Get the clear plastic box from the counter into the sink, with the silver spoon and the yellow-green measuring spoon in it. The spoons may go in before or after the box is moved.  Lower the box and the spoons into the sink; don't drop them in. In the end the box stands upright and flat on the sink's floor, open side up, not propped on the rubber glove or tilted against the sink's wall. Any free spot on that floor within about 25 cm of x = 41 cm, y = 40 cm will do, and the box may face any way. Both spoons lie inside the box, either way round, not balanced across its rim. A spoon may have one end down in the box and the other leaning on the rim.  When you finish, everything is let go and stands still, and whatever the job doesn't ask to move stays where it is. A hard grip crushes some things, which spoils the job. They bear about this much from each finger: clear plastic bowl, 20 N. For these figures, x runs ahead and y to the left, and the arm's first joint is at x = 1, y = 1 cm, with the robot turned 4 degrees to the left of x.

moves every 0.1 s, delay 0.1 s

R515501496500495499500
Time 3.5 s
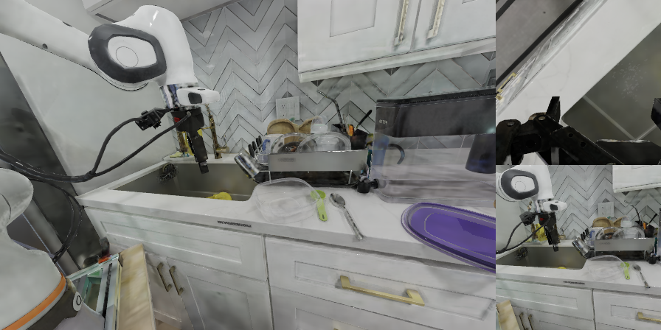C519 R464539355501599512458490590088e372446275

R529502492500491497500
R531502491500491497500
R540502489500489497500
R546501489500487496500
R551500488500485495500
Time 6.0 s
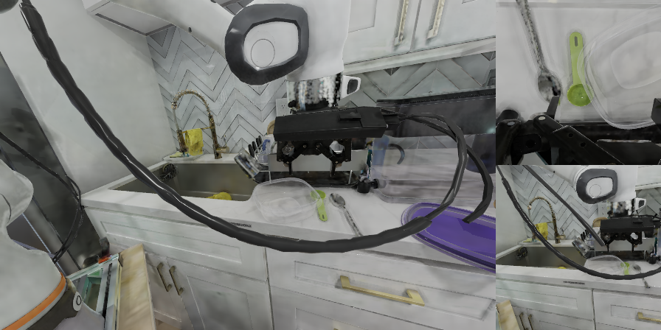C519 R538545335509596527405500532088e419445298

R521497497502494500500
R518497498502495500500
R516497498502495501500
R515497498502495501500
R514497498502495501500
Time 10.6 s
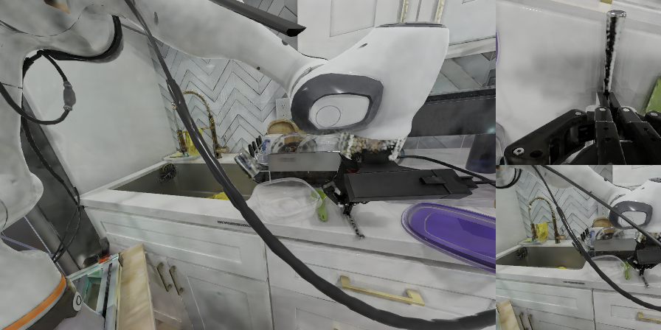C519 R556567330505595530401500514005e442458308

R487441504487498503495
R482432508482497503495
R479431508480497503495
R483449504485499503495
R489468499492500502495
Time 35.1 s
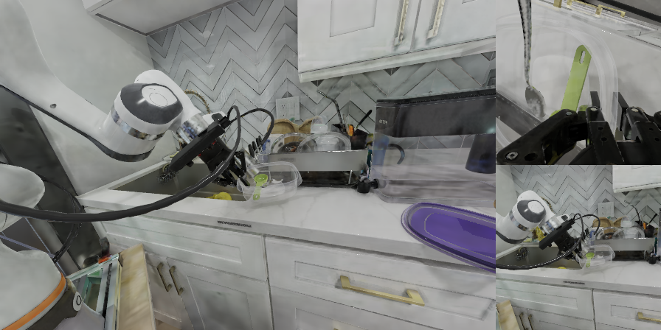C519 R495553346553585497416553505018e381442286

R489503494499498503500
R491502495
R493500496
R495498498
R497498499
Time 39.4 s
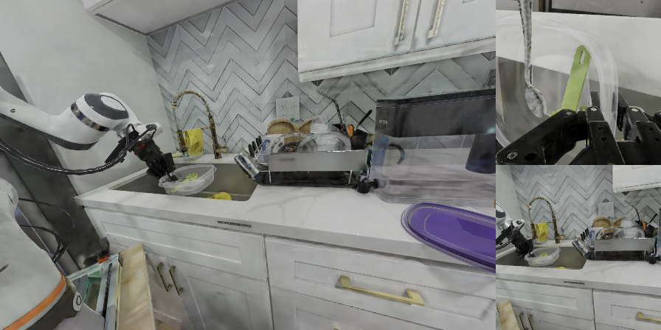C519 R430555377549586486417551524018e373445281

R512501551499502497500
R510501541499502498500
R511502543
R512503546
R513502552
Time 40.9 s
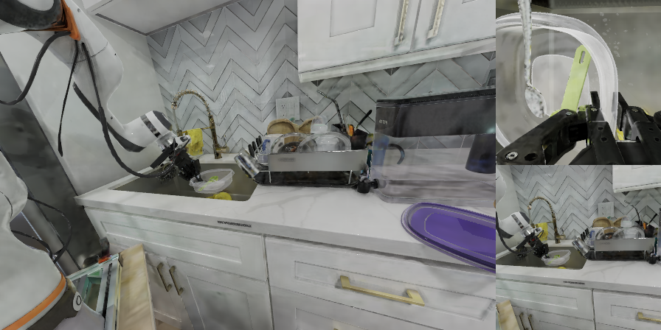C519 R442573405550585480419553526018e408447320

R520542508504503499500
R516534508503502500500
R515537509503504500500
R516539510504505499500
R519544511504507499500
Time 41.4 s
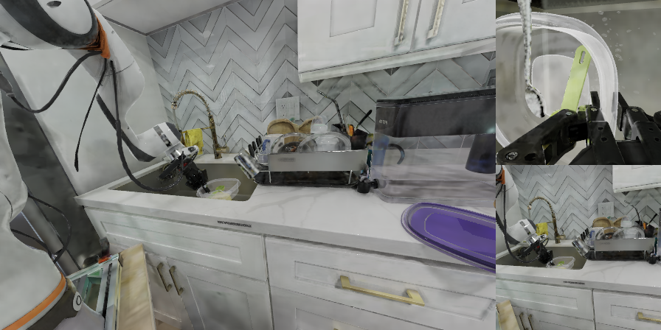C519 R448585403549584478421554529018e416452326

R514536511504505499500
R515539511504507500500
R516540512504509499500
R519545512504511499500
R515536512503508499500
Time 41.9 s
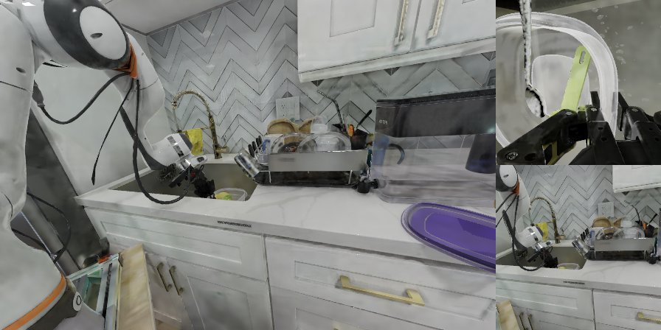C519 R454599403546585473424553538018e425460334

R516539512503508498500
R517541512503510498500
R519545511503512497500
R515536510503509498500
R512538510502506498500
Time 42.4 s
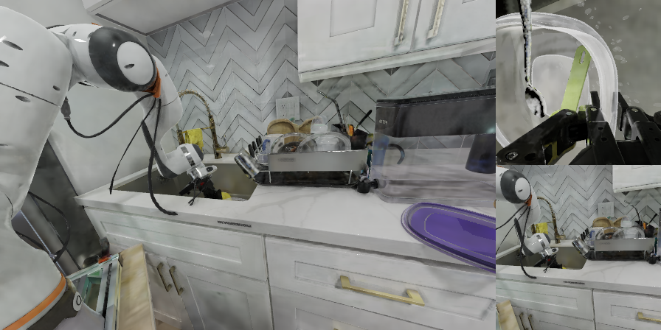C519 R459611403542585468429553547018e431469340

R509540510502504497500
R507538511503502497500
R504536511503501497500
R503525511503500498500
R503516511504500498500
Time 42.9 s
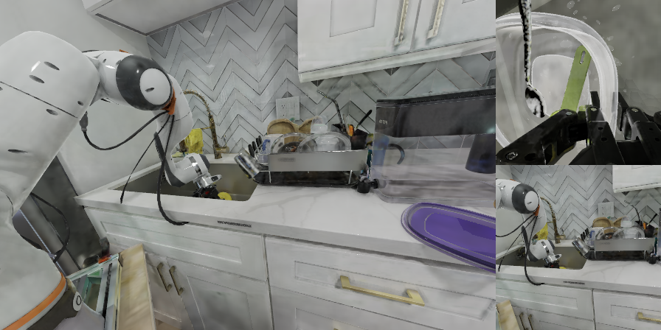C519 R461622402540584465432553550018e435477346

R503509511504499498515
R503505510504499498515e496503505
R502505509504499498513
R502505508503499498500
R501503506503500498500
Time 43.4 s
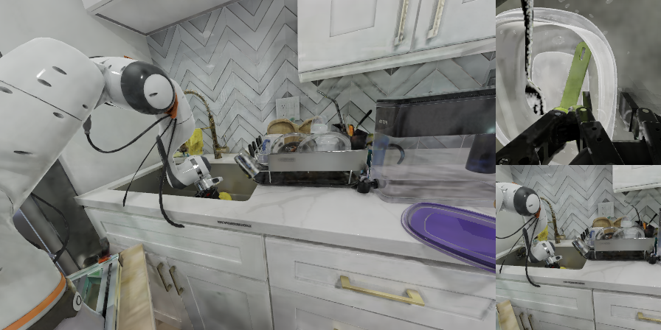C519 R462625404541585466432553550034e435479347

R501503504
R501502502
R501502501
hold
hold
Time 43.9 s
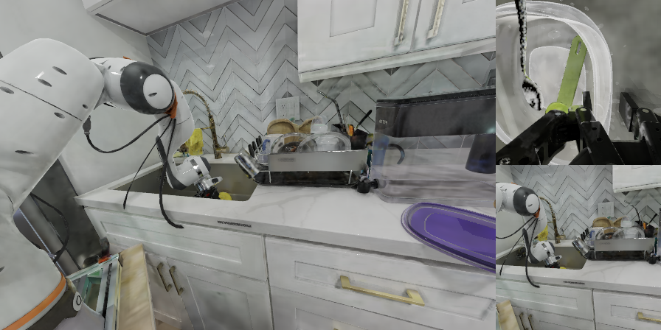C519 R462625405542585468433553552034e434478347

R500502499
R493488504
R487474509
R489453507503498506500
R491435502506496511500
R499420492509495516540
R506413481510494518540
R506434476507495513540
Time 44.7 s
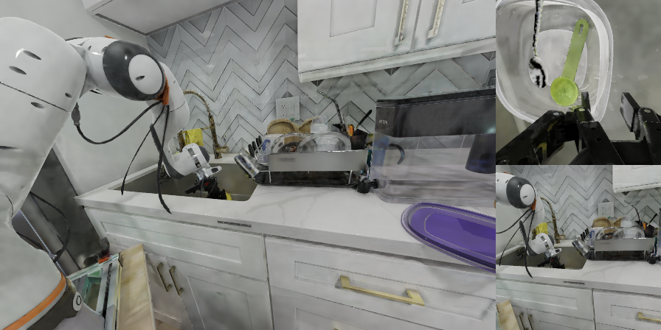C519 R461611412535591477427542554040e433470341

R504435472506495513540
R498435473506494514534
R494449479505495511525
R496464481502496506516
R492482483500497503507
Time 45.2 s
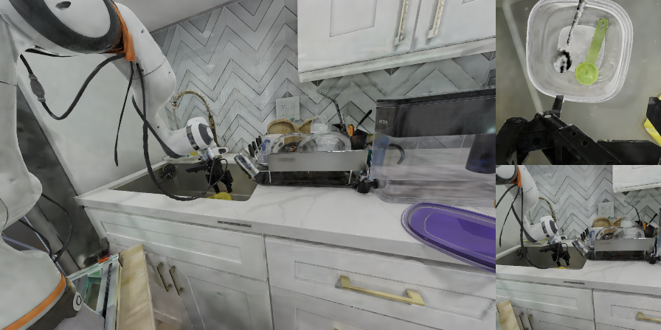C519 R466589408521597488419524554085e429456324

R488494486499498502500
R488497489499498502500
R491496490
R494494492
R498494494
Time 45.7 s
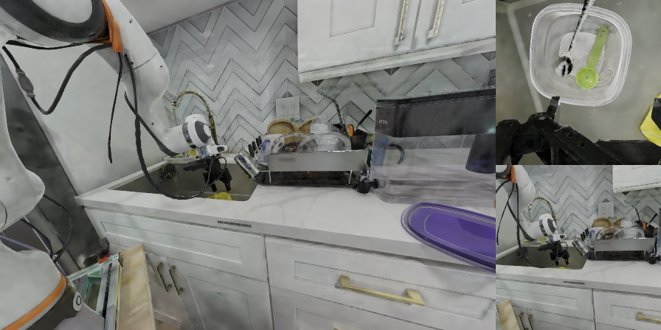C519 R464587405519597488418523552089e426453321

R499495496
R500498498
hold
hold
R500501502
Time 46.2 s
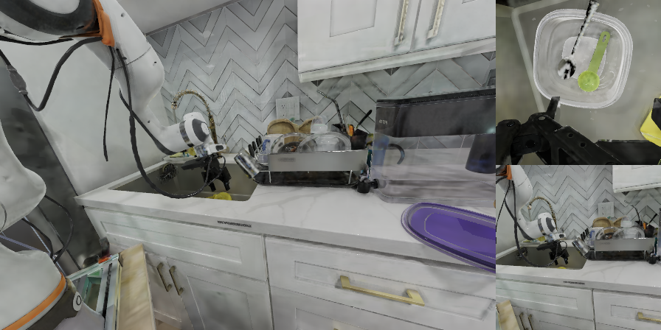C519 R463585404520597488417523552089e424452319

R500501502
R500501502
R500501502
R500501502
R500501502
R500501502
R500501502
R500501502
R500501502
R500501502
R500501502
R500501502
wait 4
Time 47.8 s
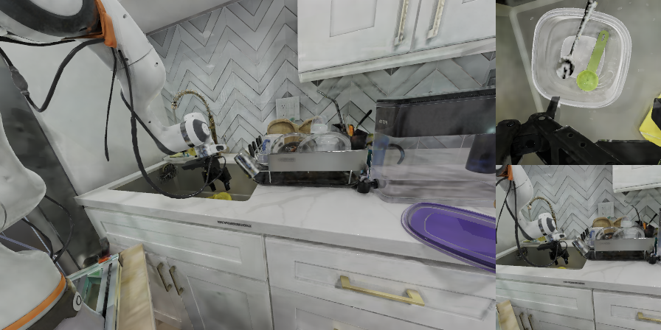C519 R463586404519597488417522552089e425452320

done
